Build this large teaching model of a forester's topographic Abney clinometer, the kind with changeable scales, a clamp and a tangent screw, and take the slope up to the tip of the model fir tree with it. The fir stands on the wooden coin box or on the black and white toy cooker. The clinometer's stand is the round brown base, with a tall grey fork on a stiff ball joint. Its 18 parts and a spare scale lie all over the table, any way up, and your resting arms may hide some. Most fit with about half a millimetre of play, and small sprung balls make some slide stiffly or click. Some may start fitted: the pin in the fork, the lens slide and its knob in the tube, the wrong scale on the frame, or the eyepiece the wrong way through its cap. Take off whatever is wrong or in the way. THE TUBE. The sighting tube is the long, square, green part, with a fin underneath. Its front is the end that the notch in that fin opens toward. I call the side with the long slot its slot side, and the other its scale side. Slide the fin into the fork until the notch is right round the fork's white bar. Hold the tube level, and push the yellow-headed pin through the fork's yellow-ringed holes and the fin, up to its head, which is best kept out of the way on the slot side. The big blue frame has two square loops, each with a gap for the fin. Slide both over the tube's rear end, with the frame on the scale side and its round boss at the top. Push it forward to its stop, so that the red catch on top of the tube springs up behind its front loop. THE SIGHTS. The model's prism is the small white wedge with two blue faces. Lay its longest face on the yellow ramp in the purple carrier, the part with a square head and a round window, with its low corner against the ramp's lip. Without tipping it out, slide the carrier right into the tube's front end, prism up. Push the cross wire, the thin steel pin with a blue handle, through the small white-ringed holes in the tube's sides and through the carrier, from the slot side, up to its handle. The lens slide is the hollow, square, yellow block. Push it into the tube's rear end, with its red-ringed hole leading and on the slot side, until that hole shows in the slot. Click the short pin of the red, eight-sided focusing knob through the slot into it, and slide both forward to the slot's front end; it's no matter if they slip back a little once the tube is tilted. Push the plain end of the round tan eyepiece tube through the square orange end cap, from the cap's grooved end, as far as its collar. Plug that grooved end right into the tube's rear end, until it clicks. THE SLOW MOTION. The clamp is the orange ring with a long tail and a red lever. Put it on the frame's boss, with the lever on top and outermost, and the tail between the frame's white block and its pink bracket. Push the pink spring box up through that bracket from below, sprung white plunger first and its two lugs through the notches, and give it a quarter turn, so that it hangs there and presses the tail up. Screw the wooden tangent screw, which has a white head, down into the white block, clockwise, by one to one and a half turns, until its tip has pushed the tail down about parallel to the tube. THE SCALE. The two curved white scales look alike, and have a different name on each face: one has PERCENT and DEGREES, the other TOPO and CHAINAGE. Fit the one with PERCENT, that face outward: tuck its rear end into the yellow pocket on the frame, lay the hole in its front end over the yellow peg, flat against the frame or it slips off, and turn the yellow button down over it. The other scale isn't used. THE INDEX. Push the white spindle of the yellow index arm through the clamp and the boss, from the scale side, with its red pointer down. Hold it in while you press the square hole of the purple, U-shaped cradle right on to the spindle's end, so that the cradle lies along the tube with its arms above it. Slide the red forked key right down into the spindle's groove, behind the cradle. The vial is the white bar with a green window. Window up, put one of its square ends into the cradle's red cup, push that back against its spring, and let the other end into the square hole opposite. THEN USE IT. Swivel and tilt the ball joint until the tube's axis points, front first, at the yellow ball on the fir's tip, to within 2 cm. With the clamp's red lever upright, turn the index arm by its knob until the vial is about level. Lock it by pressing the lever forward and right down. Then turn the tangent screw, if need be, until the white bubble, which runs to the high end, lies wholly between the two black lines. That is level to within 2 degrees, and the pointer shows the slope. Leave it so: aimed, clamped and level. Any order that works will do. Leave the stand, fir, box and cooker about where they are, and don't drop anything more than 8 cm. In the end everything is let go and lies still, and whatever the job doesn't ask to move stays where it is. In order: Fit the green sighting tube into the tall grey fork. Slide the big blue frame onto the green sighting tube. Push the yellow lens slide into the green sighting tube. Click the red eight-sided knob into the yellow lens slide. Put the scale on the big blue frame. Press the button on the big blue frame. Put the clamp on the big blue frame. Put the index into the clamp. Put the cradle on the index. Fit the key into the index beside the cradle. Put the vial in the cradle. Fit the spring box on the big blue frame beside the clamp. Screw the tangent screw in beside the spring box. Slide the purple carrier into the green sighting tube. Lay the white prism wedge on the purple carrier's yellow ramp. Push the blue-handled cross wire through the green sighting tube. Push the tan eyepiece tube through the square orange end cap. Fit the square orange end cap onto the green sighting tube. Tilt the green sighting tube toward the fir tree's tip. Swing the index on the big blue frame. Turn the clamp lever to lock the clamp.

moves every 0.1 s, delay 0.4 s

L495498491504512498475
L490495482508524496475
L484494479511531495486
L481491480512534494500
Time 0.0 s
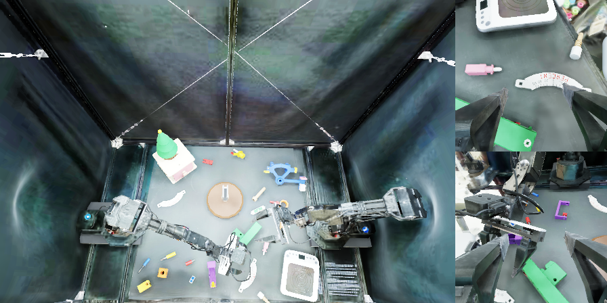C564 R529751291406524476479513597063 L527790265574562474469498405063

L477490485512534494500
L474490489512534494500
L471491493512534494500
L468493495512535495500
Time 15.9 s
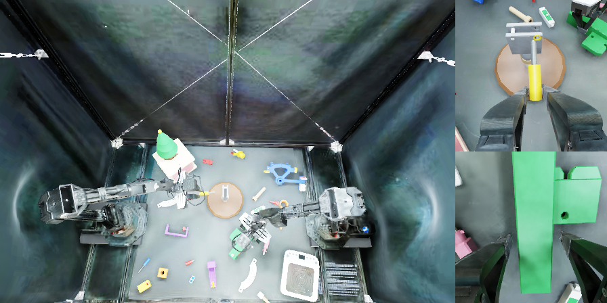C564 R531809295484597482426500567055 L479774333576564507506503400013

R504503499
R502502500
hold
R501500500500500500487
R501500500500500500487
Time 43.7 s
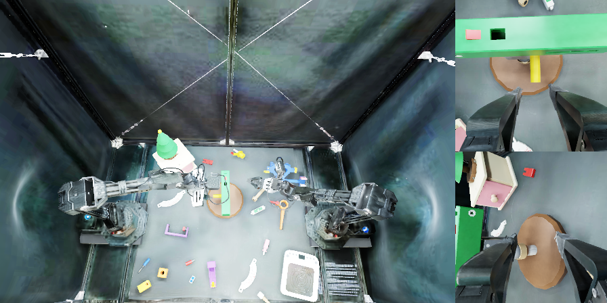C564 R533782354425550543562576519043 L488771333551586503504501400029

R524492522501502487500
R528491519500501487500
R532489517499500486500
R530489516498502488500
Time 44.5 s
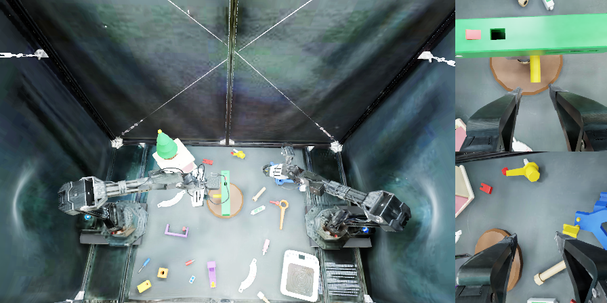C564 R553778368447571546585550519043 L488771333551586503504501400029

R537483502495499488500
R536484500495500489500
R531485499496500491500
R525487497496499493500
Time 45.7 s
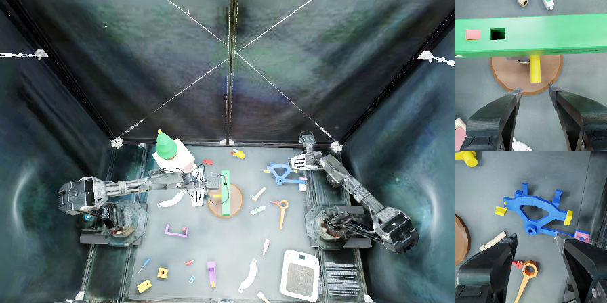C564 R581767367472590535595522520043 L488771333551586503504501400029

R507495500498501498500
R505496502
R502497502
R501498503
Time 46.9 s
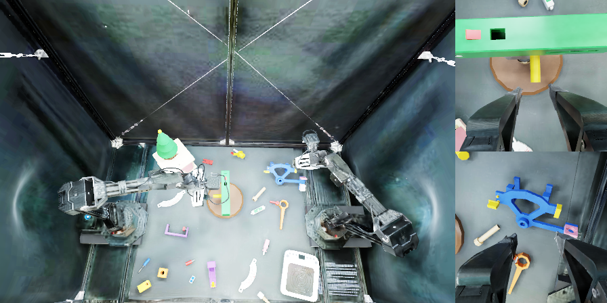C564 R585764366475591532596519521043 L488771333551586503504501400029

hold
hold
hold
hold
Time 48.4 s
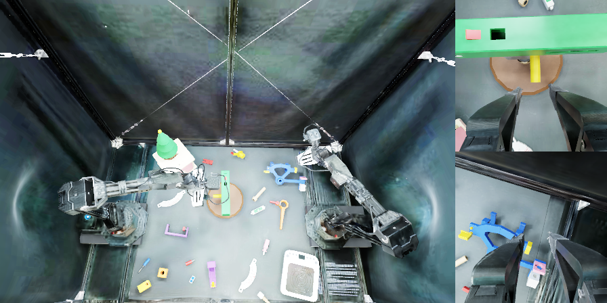C564 R592761381484578560594493534026 L488771333551586503504501400029

R504511501512486488500
R501512498511485488500
R499512497511485488500
R496513494510484489500
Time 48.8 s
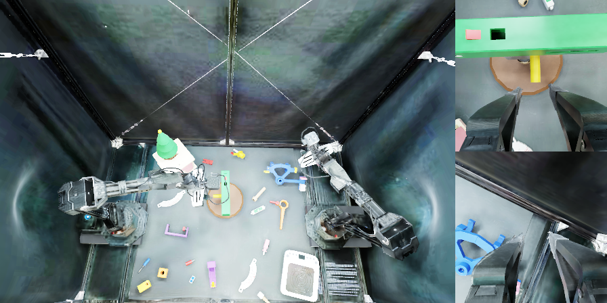C564 R595762386485569571586473544026 L488771333551586503504501400029

R494515491509484489500
R493517488508483490500
R490518485507482490500
R489525481504481490500
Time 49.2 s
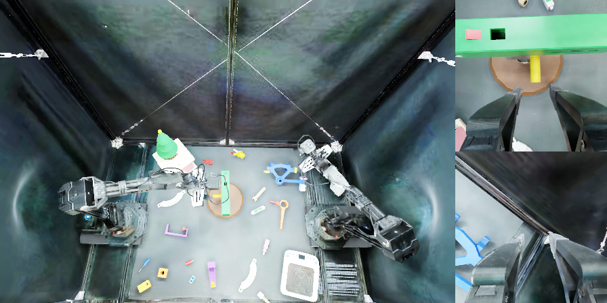C564 R594765386480560577571455553026 L488771333551586503504501400029

R489531478502481490500
R491537475499483490500
R492540473496484491500
R495536476495488493500
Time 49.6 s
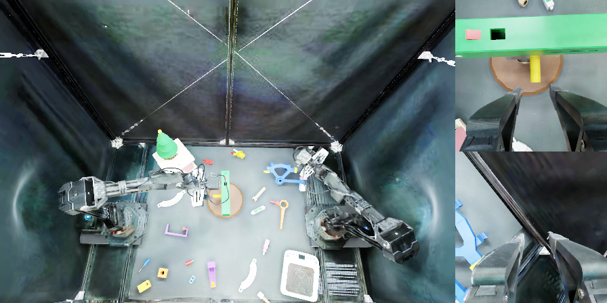C564 R591769383471555578552441561026 L488771333551586503504501400029

R496535474494488494500
R496537470494488494500
R496535470494488495500
R497531471493490496500
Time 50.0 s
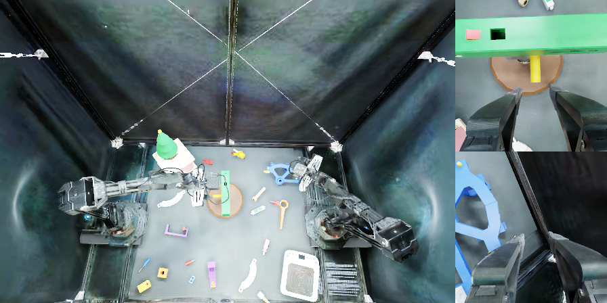C564 R587779376462559571532436570026 L488771333551586503504501400029

R498527473493492498500
R500524476494493497500
R500520479495494498500
R501515484496496498500
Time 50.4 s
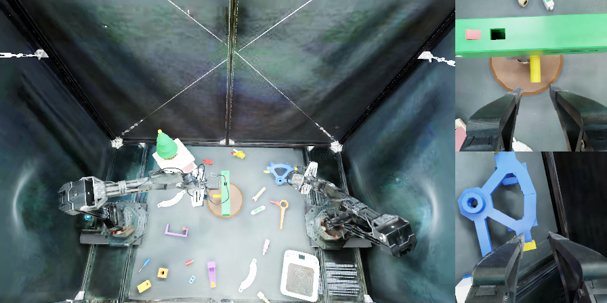C564 R585789368456565562517438576026 L488771333551586503504501400029

R501514485496497499500
R502513485496498499500
R501513485496497499500
R501513485496497499500
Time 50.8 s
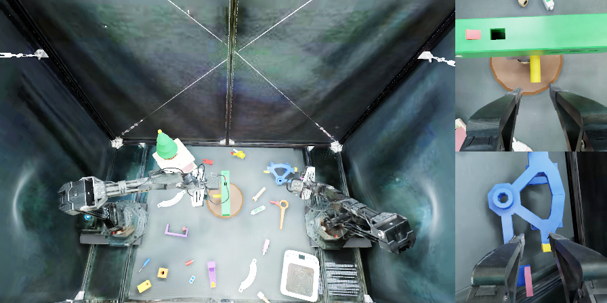C564 R584794363453568557509440579026 L488771333551586503504501400029

R502513485496497499500
R503513485496498499500
R503511487496499499500
R502510489497499499500
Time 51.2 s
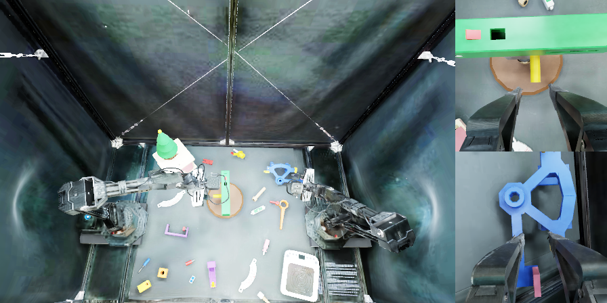C564 R584796361452569554506441581026 L488771333551586503504501400029

R502509491497500499500
R502508491497500500500
R502508490497500500500
R502508490497500500500
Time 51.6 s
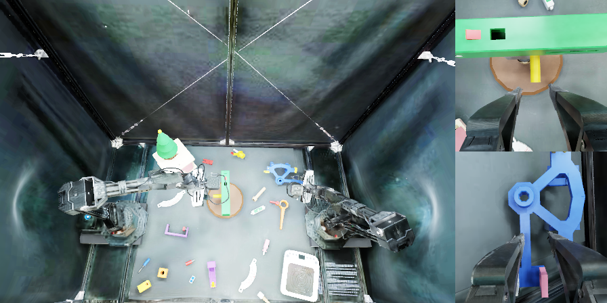C564 R584797359451570552503442581026 L488771333551586503504501400029

R501505493
R500503496
R500501498
hold
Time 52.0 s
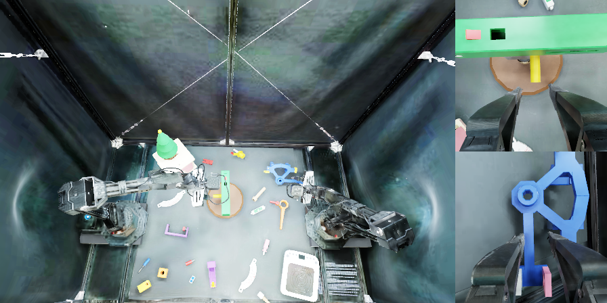C564 R584798358451571551504443582026 L488771333551586503504501400029

hold
hold
hold
R498504503
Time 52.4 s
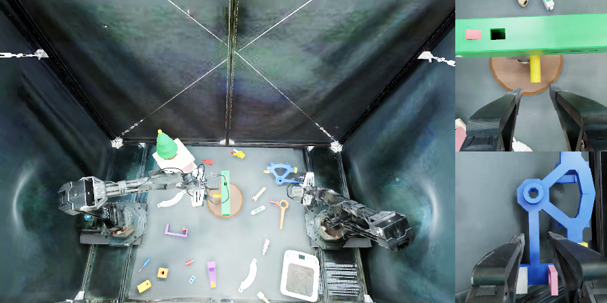C564 R585799357451571550503444583026 L488771333551586503504501400029

R495508507
R493511509500501500500
R493510511
R493506512501503501500
R493504512
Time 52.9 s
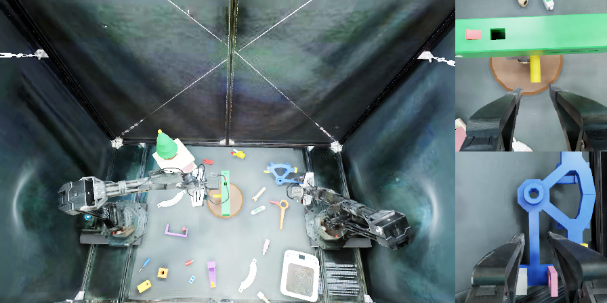C564 R584801357451572550502444582026 L488771333551586503504501400029

R493503511
R494503510
R495501508
R494501508
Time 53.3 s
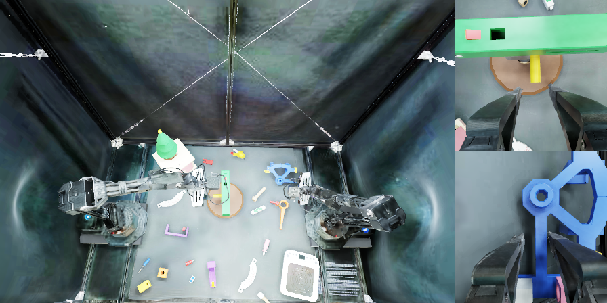C564 R582805359453572550502444583026 L488771333551586503504501400029

R493501508
R494500507
R496498506
R497497505
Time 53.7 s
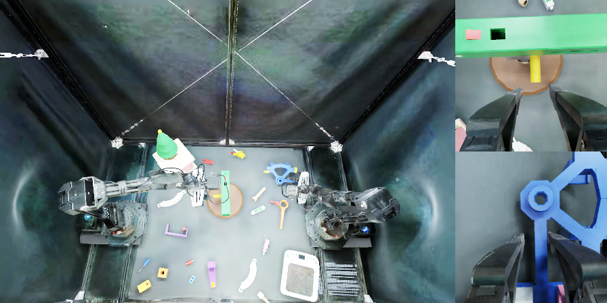C564 R581807361453572550503444583026 L488771333551586503504501400029

R497497504
R498498504501499500495
R498497505502500500495
R498498503
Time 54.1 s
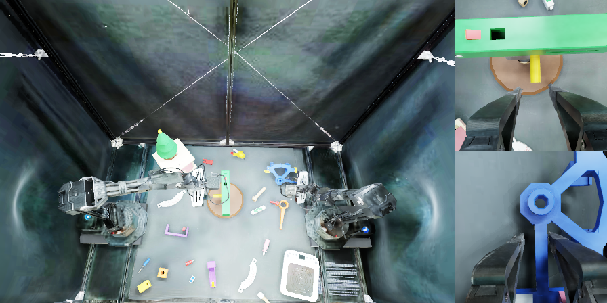C564 R580807361453572550504445583026 L488771333551586503504501400029

R499499502
hold
hold
R500500500500499500490
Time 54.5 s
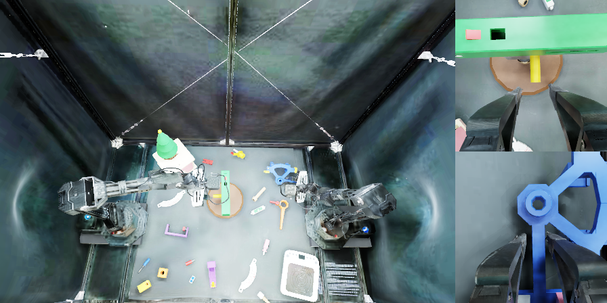C564 R580807362453572551504443582022 L488771333551586503504501400029

R500500500500499500490
R500500500500500500495
hold
hold
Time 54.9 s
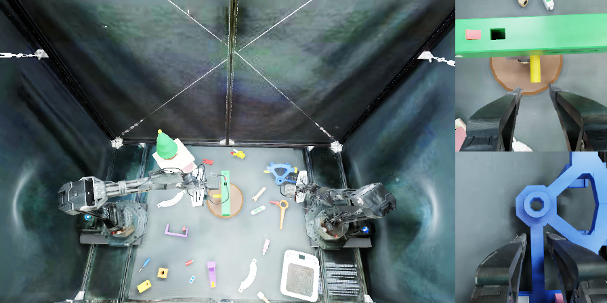C564 R580807362452572551503443582017 L488771333551586503504501400029

hold
R501500500500500500487
R500500500500500500487
R500500500500500500488
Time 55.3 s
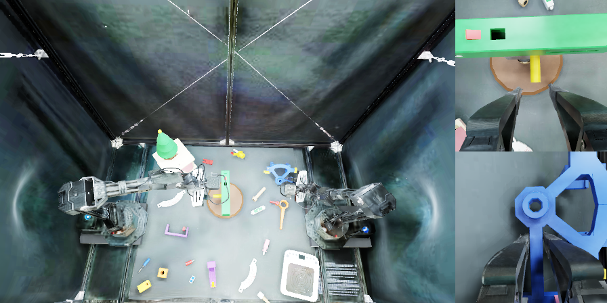C564 R580807362452571551503443582014 L488771333551586503504501400029

hold
hold
hold
hold
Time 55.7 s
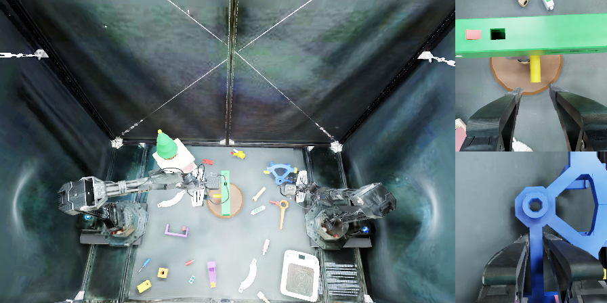C564 R580807362452571551503443582014 L488771333551586503504501400029

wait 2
R500492500 L502495491500503501500
R499484500 L504490481499507502500
R491476499500500504490 L507482470499512502500
R483472499500499507490 L510476462499515501500
R466472493498499515490 L508475461498515501500
R453473489497498521490 L506475463498514501500
R444471483494498526490 L504479469499512501500
R441468481492500528490 L503480473499510500500
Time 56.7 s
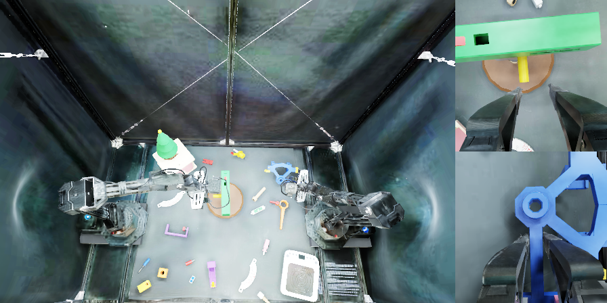C564 R578801361451571550507446584014 L489767326548588497494500400029

R443466477490501529490 L502486482500507500500
R445465474488501529490 L503491491500504499500
R449463472486502530490 L503493496
R451462469484502530490 L503494497
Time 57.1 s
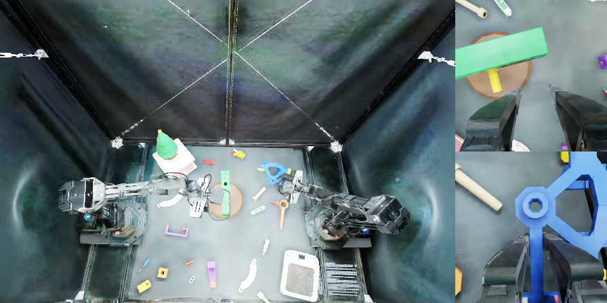C564 R562793355433559545520457588014 L490761315545589489480498402029

R455460465482502530490 L503495497
R458459463480502530490 L503495497
R464459461478502530490 L502496497
R469459460477502529490 L501497498
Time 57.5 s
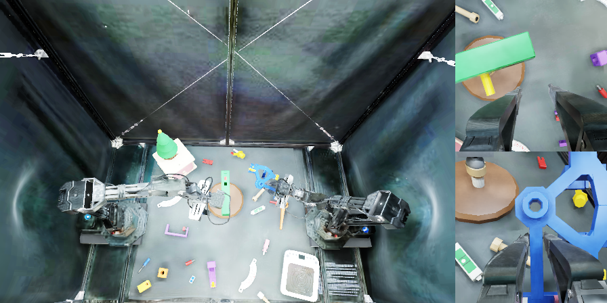C564 R545782344417541538533483593014 L490760313544589488477498403029

R476461458475503528490 L501498498
R482464457474503527490
R490467458472504526490
R496471459471505524490
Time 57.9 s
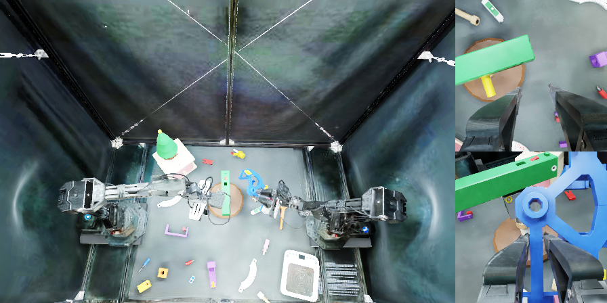C564 R532770330407520532536521591014 L491759313545588487476498403029

R505477459470506522490
R512480458470507520490
R505485458470507519490
R496487457469507518490
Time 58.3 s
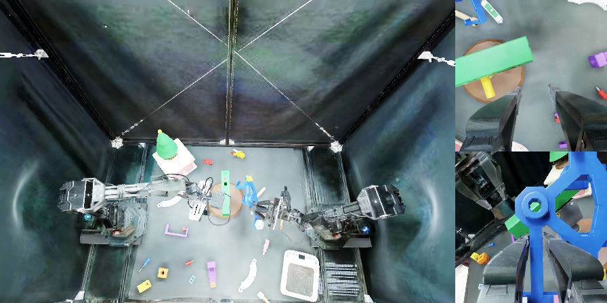C564 R528760315406504533528562573014 L491759313545588487476498403029

R486491456469507518490
R481494453469506518490
R477497457473505516490
R475498464477505514490
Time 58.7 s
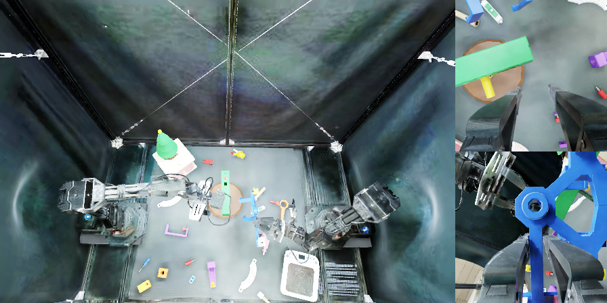C564 R530756299409498541515590540014 L491759313545588487476498403029

R469496486487503509490
R465494505495501504490
R469493517
R475492520
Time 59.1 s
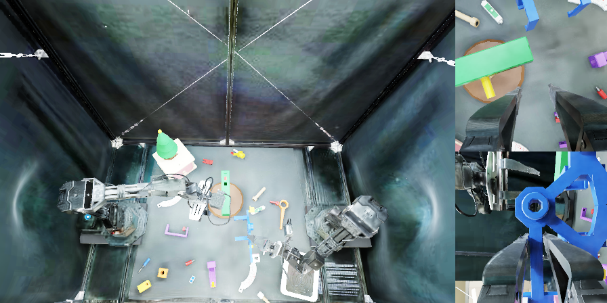C564 R523756285413498550499600503014 L491759313545588487476498403029

R486492509
R493492501501498502490
R497492497501498502490
R498493496501498502490
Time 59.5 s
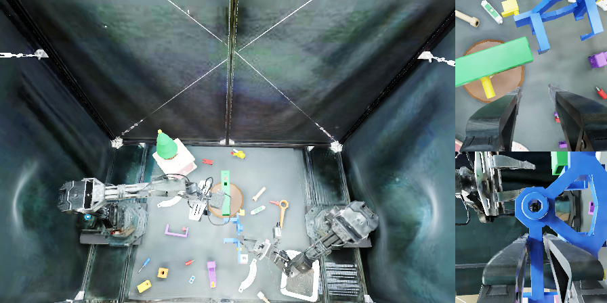C564 R513757289414499552498600498014 L491759313545588487476498403029

R498493497
R498493497
R499494498
R499495499
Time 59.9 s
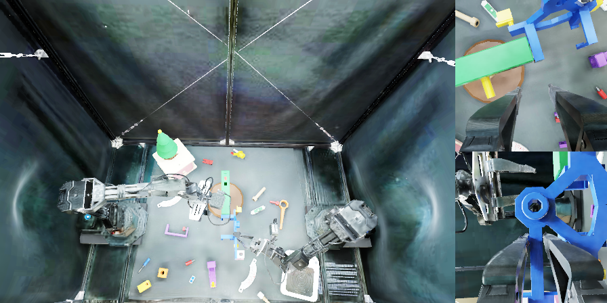C564 R512757290414499551497600498014 L491759313545588487476498403029

R499495499
R499496500
R500497500
R501497501
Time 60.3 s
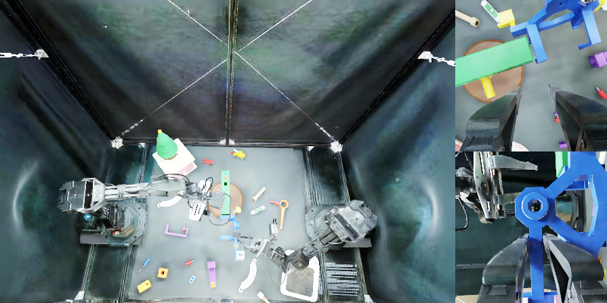C564 R511756289413498550496600499014 L491759313545588487476498403029

R500498501
hold
hold
hold
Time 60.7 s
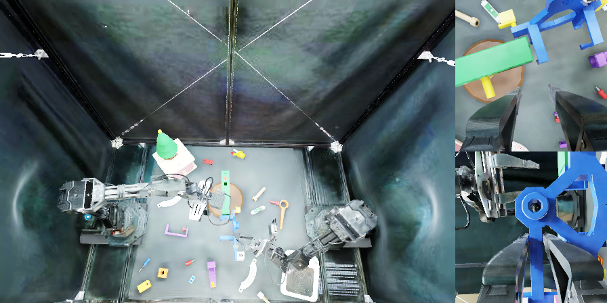C564 R511755289413497550496600499014 L491759313545588487476498403029

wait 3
R498497500497504500490
R494493501494507500490
R493494501492509499490
R493495501491510498490
R495499500494506498490
R497503498497503499490
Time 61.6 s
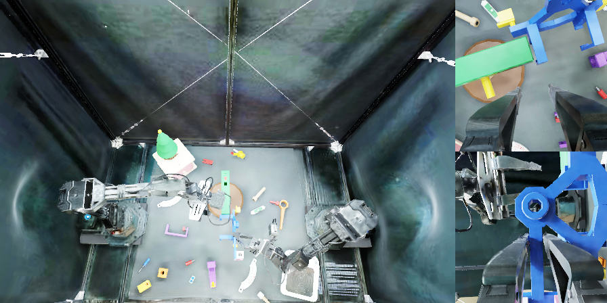C564 R510753290416498554495600496014 L491759313545588487476498403029

R499506498
R499507497
R499507497
R500506497
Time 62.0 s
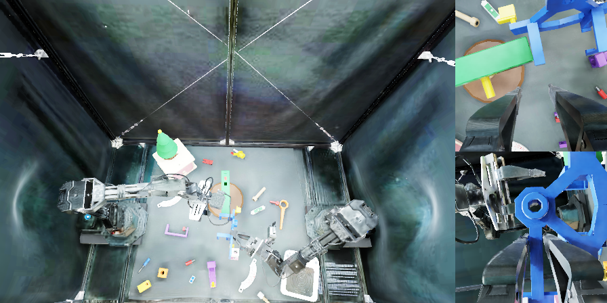C564 R508751290420503561495599488014 L491759313545588487476498403029

R500504497
R500503499
R500502498
R500501498
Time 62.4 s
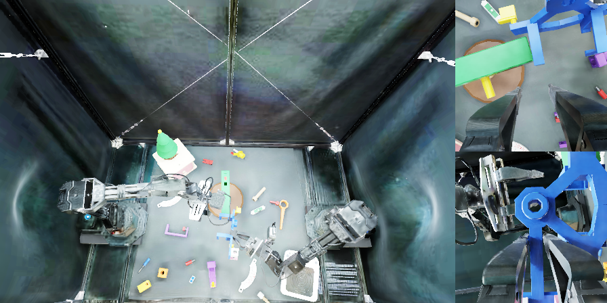C564 R508751290421503561495599488014 L491759313545588487476498403029

hold
hold
hold
hold
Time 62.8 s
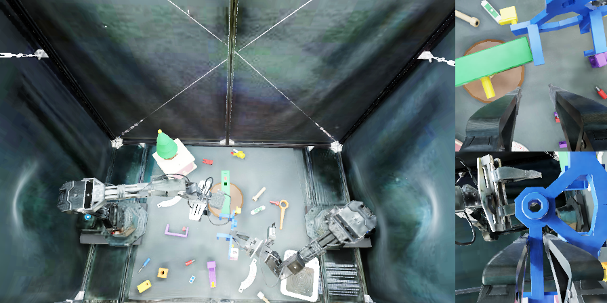C564 R508752290421504561496599488014 L491759313545588487476498403029

R500500502
R500500502
R500500503
R500499504
R502501504
R503502504
R504503504
R504503504
R505502504
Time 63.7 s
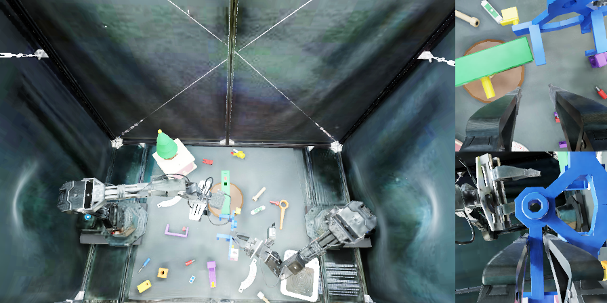C564 R508752290421504561496599488014 L491759313545588487476498403029

R505503503
R505502503502498499490
R505503504503497499490
R505502504503497499490
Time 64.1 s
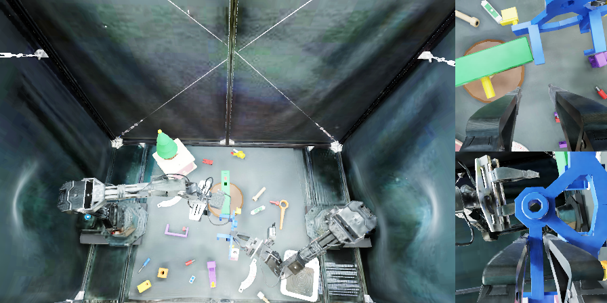C564 R509753290421504561495599487014 L491759313545588487476498403029

R504501504503497500490
R504501504503497500490
R505500505503497500490
R504500506504497500490
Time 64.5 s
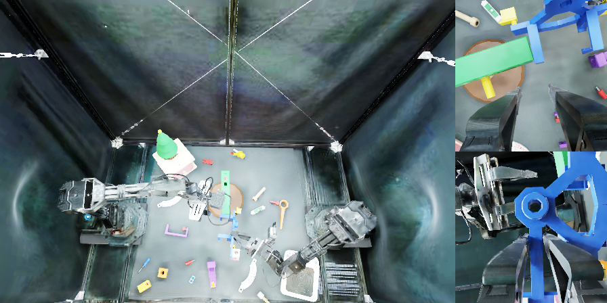C564 R509754290419503558496599490014 L491759313545588487476498403029

R504500507504497500490
R505500507504497500490
R505501507504496500490
R503499508504497500490
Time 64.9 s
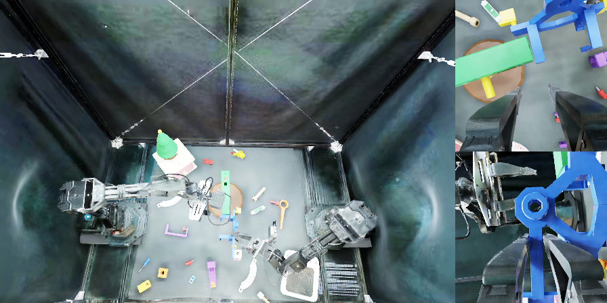C564 R510755290416501555497600493014 L491759313545588487476498403029

R502497511503498500490
R502498510
R502498510
R503499510
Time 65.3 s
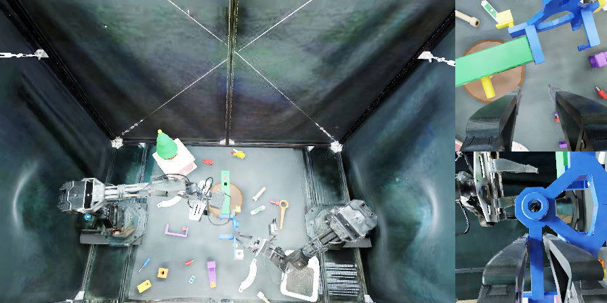C564 R511756290414498551497600498014 L491759313545588487476498403029

R503499510
R503499509
R502499510
R502499509
